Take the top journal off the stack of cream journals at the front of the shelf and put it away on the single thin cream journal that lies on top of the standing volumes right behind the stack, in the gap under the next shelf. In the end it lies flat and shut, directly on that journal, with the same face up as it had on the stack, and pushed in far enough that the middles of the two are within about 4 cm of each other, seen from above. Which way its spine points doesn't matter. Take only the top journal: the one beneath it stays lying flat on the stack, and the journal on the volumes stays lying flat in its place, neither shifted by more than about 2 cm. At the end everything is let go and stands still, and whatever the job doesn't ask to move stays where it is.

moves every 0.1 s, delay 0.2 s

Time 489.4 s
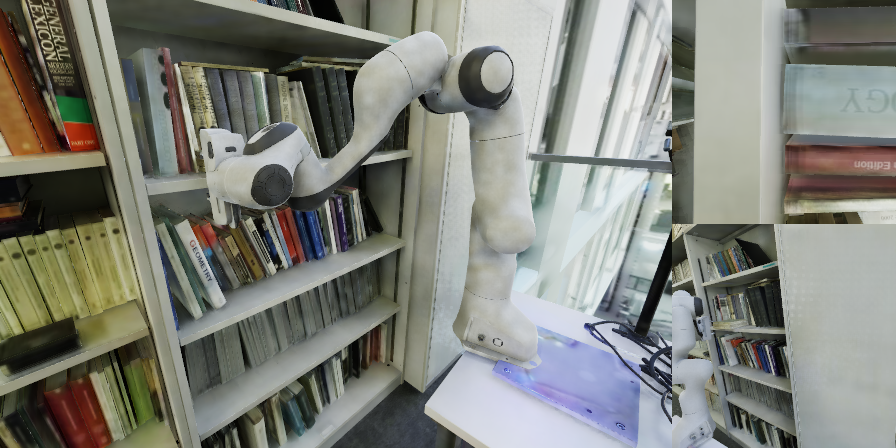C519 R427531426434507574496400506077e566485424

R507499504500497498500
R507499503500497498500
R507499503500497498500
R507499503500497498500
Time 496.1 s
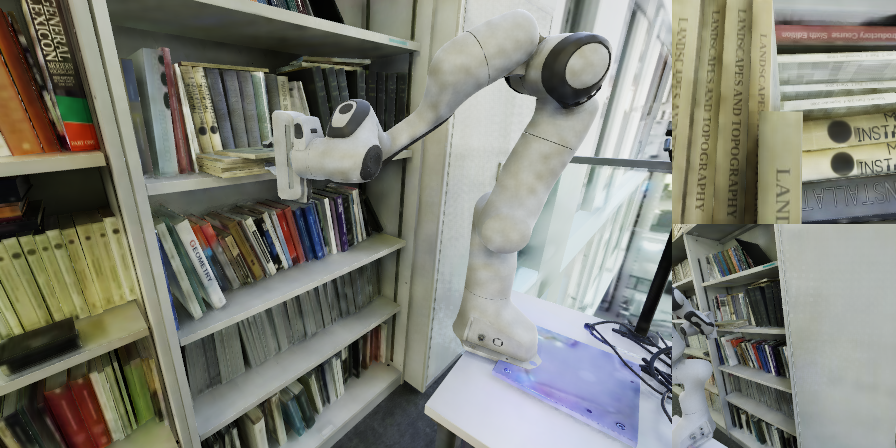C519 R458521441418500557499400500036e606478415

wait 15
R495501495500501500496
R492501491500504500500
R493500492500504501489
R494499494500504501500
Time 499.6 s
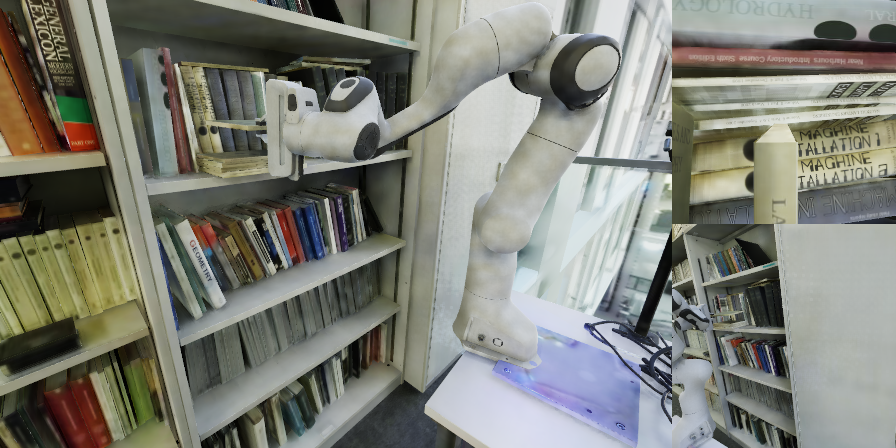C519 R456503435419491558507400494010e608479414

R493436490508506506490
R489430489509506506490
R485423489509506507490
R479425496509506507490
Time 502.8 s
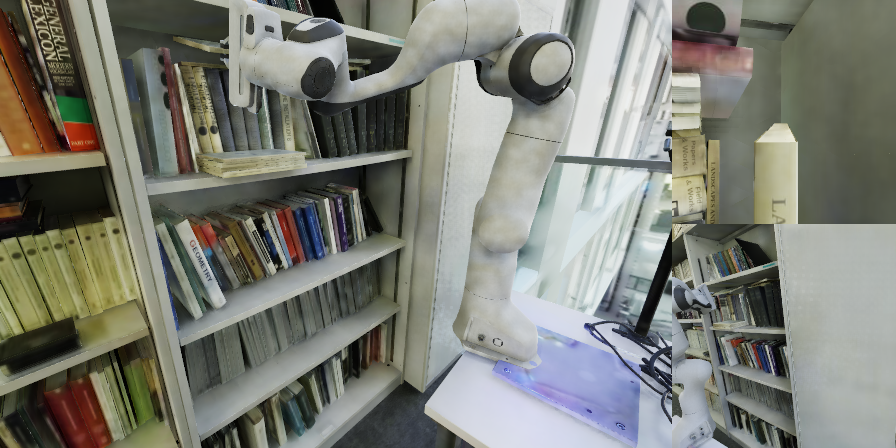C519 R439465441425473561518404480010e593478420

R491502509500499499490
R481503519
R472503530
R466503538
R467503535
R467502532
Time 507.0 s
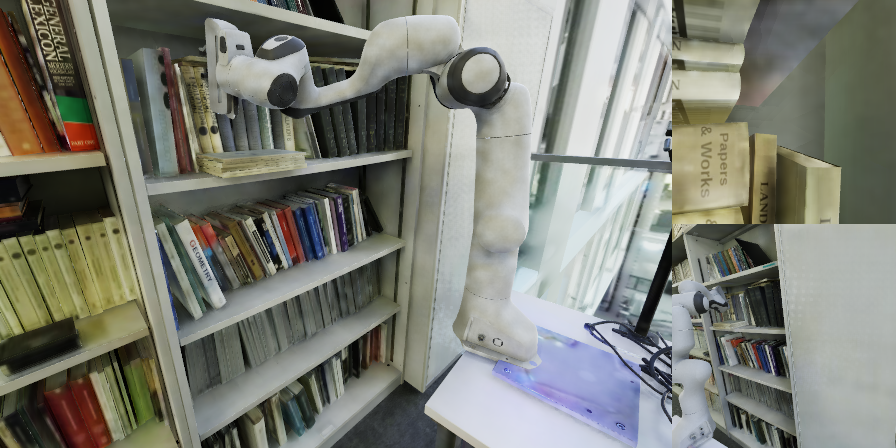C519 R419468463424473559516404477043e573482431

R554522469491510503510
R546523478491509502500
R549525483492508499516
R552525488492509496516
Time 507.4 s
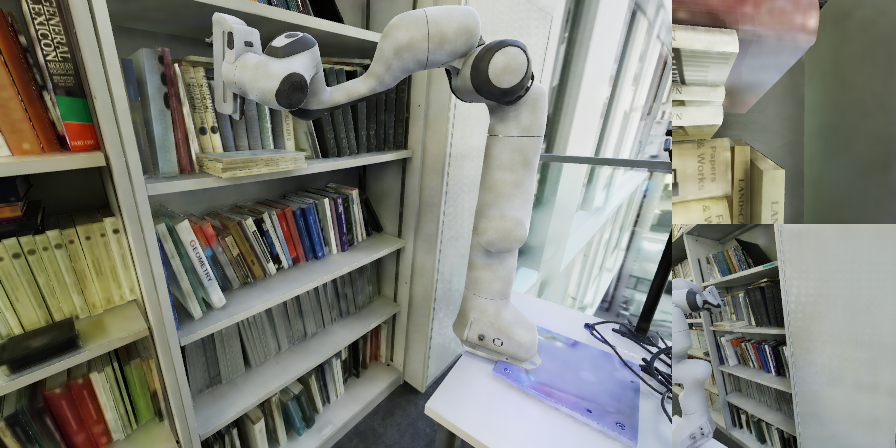C519 R428468453426472562519404478062e581480426

R555525489492509495511
R550524490493509495500
R548523490493508495500
R543524493493507495500
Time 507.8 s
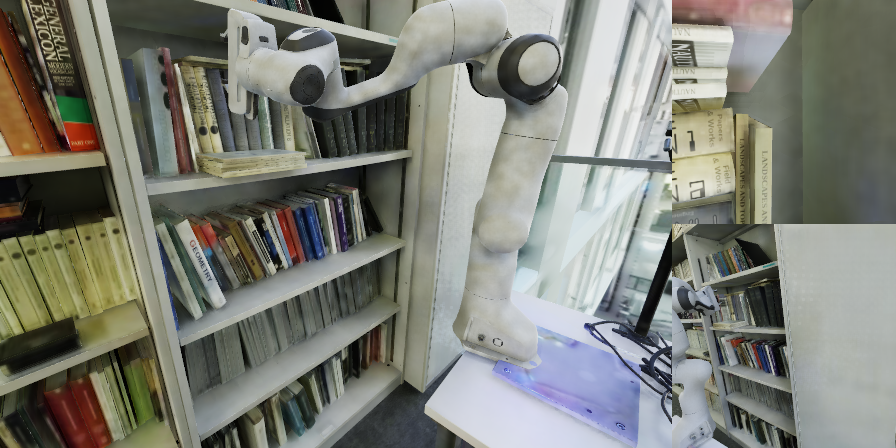C519 R438468448429476566516403482077e590478421

R539524495493506495500
R535524497493506496500
R531524498494506496500
R527524499494505496500
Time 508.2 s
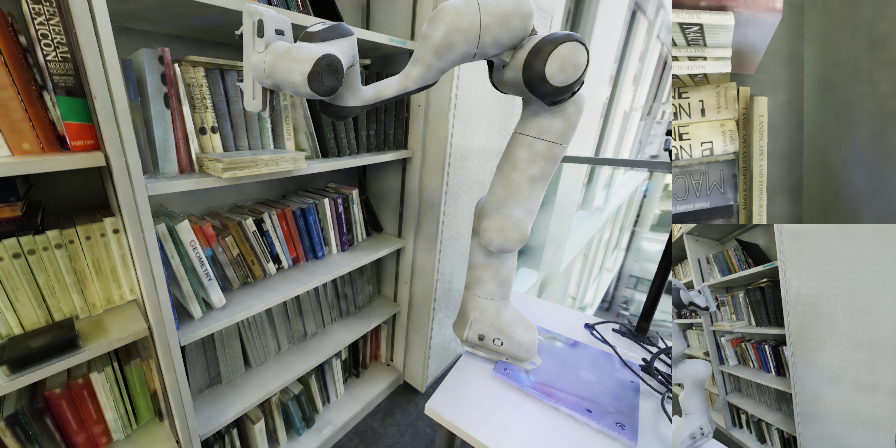C519 R447468445431479569513402484077e599478417

R524524500494505496500
R522524500494505497500
R522523501494505497500
R521523501494505497500
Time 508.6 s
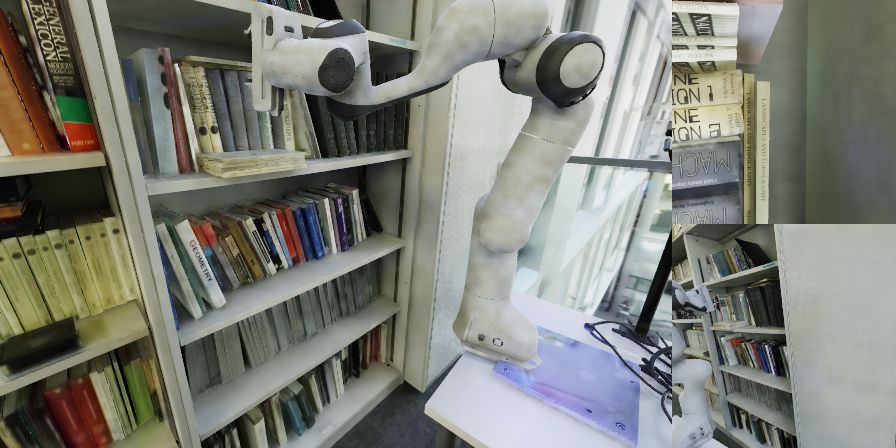C519 R452469443431482571511402486077e604478415

R519523502495505497500
R517523503495504497500
R514523504495504497500
R512523504495504497500
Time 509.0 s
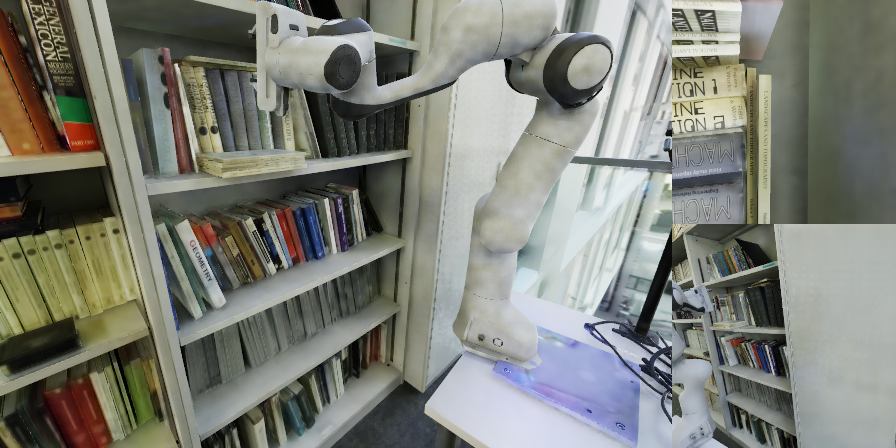C519 R455469442432483571511401486077e606478414

R511522504495504497500
R510522504495504498500
R510522504495504498500
R510522505495504498500
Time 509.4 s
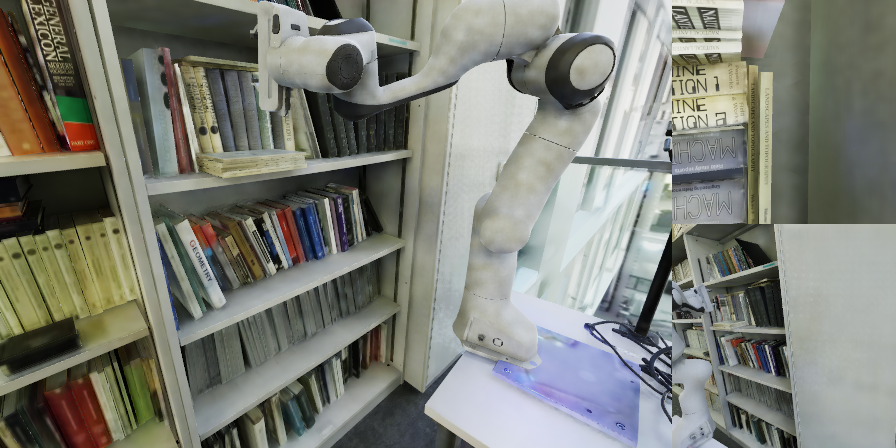C519 R456469442432483571510401487077e607478414

R510522504495504498500
R510522504495504498500
R510522504495504498500
R510522504495504498500
R510522504495504498500
R509519504496503498500
R508513503498502499500
R505506502
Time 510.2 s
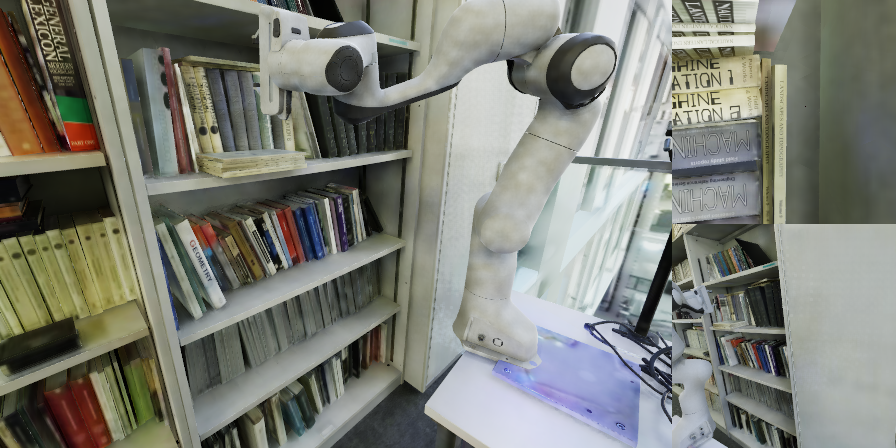C519 R456472443433486573509401489077e607478414

R504502501
R502501501
hold
hold
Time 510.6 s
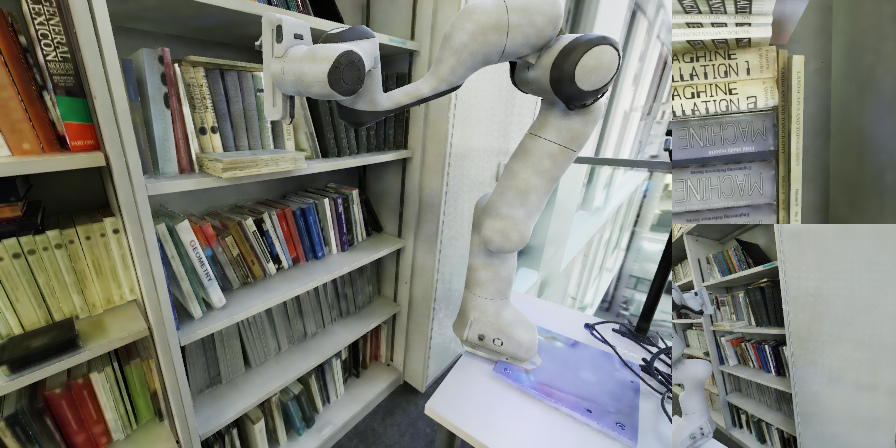C519 R458474443434487574508401489077e609479414

hold
hold
hold
hold
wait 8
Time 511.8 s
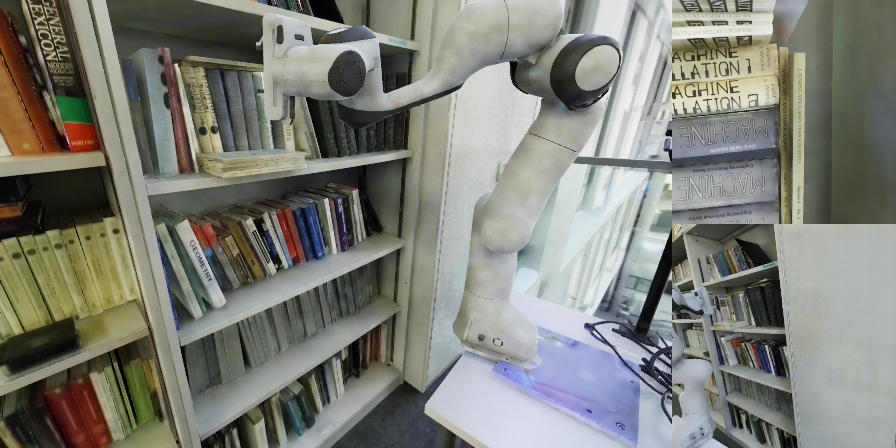C519 R458474443434487574508401490077e609479414

done
